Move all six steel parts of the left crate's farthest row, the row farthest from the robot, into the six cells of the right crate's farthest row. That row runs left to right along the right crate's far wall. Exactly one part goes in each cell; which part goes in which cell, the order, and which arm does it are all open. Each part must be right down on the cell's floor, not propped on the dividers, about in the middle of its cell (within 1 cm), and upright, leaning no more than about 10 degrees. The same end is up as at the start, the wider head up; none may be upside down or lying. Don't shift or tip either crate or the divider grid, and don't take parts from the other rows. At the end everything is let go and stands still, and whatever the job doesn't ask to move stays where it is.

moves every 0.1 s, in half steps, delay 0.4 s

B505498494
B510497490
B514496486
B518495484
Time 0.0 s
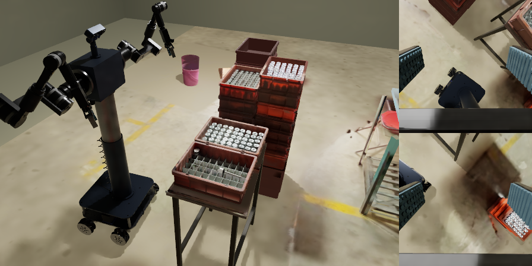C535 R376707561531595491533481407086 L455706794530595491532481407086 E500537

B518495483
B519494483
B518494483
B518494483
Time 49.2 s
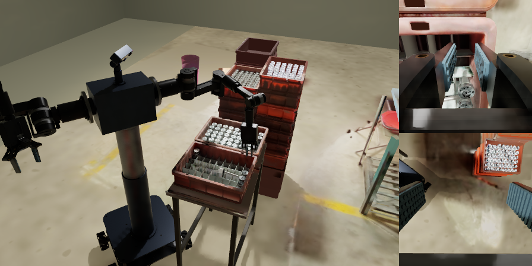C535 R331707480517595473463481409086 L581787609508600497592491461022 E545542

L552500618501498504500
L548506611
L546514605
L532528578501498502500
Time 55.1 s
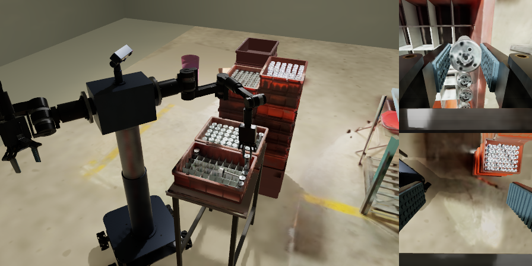C535 R330707480517595473463481409086 L573782590507600497592492461033 E545542

L502510501
L505518503
L503534503
L501548504
L501554502
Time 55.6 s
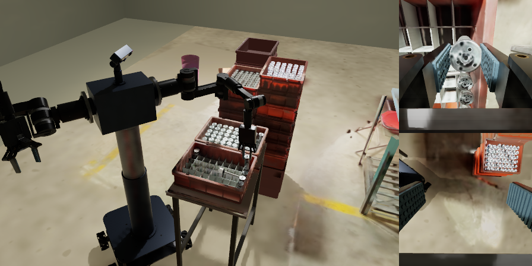C535 R330707480517595473463481409086 L573783590507600497592492461033 E545542

L501556502
L499550502
L498542501
L498530501
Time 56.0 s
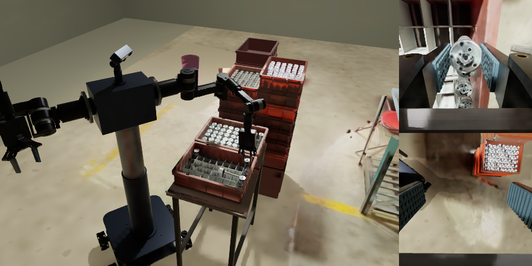C535 R330707480517595473463481409086 L574792590507600497592492462033 E545542

L500522500
L500514500
L500508500
L500502500499500498514
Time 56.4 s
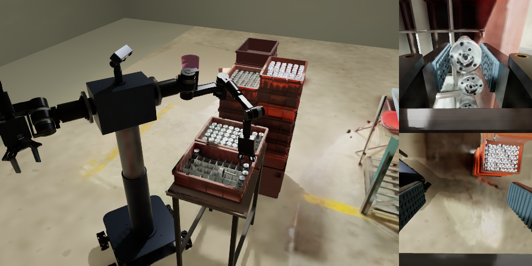C535 R330707480517595473463481409086 L573801591507600498592493461033 E545542

L498500501499500498506
L498500501500500500505
hold
hold
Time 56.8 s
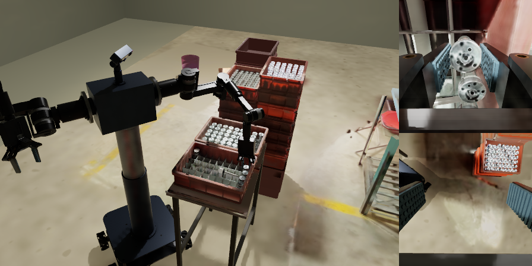C535 R330707480517595473463481409086 L574803591508600497592492462033 E545542

hold
L498488501
L498474501
L501452510500500500487
L504434520500500500487
L521440552500500500491
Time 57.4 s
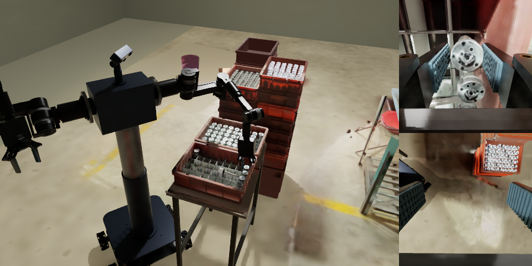C535 R330707480517595473463481409086 L574802591508600497592492462037 E545542

L536456583
L546478605501498502500
L549494613
L552500616501496504500
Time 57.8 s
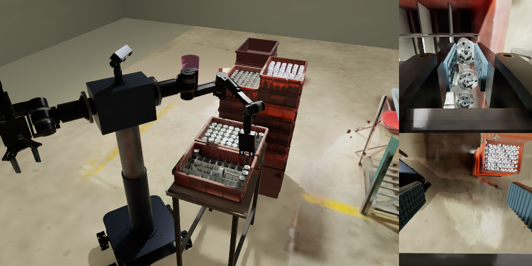C535 R330707480517595473462481409086 L575791595508600497592491461020 E545542

L552500616
L552500618
L551500616501498502500
L551500616
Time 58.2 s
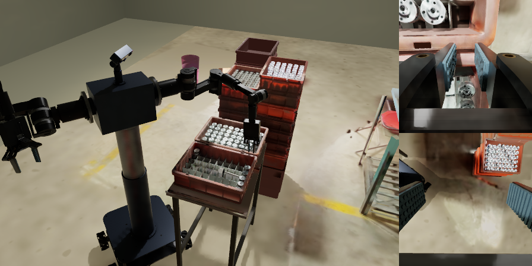C535 R330707480517595473463481409086 L585788616507600497592492460021 E545542

L551500615501498502500
L547508609
L544514604501498502500
L532526578
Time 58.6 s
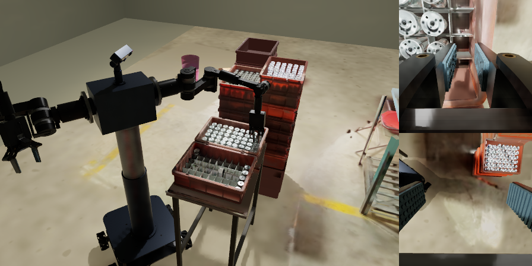C535 R331707480517595473463481409086 L597787644506600498592494461021 E545542

L523538552
L509536526
L503526510
L501512502
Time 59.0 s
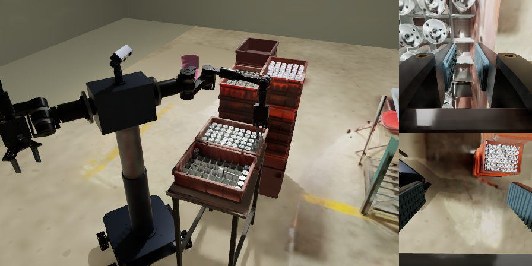C535 R331707480517595473463481409086 L606790666504600498592495462021 E545542

hold
hold
hold
L500512500
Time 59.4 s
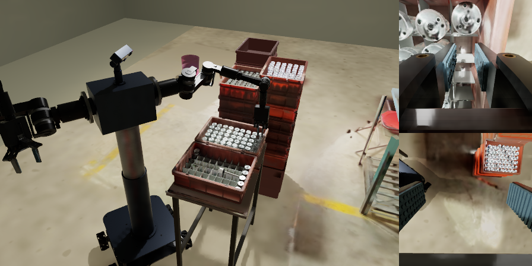C535 R331707479517595473463481409086 L607796669504600498592495462021 E545542

L502524499
L501528502
L499528502
L502516516501500502515
L504504530501500502515
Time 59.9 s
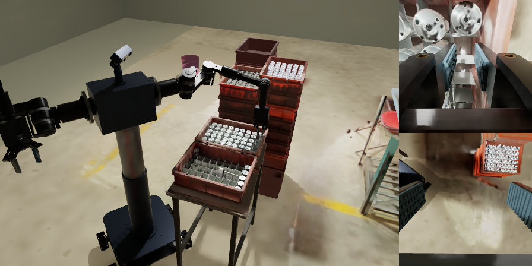C535 R331707479517595473463481409086 L607798669504600498592495462021 E545542

L505502526500500500511
L508502521
L506506515
L504508507
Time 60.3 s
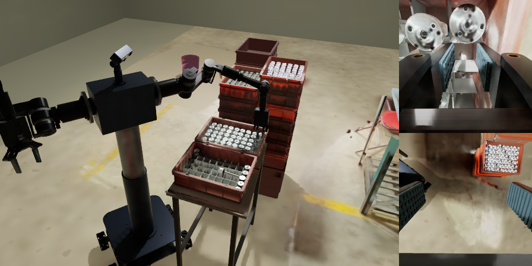C535 R331707479517595473463481409086 L608802672503600498592496461034 E545542

L502510508
L503510510
L503504512
L503498510
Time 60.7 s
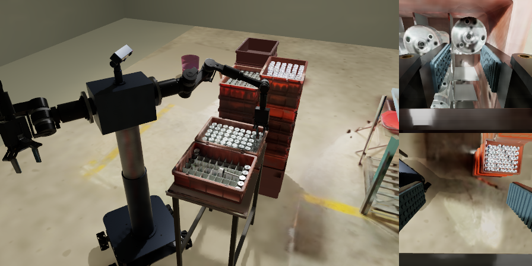C535 R331707480517595473463481409086 L609802675504600498592496462035 E545542

L505494509
L504492507
L503494503500500500465
L501498502500500500465
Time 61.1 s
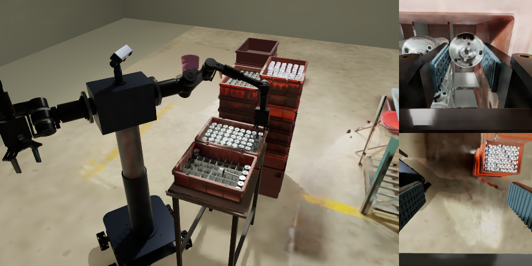C535 R331707480517595473463481409086 L610804677504600498592496461035 E545542

L500500500500500500469
L500500500500500500469
L498500501500500500469
hold
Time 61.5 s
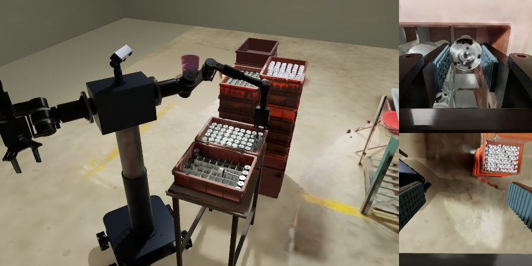C535 R331707480517595473463481409086 L610803678503600498592496462032 E545542

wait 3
L500486500
L500472500
L502438499
L501408498
L503384497
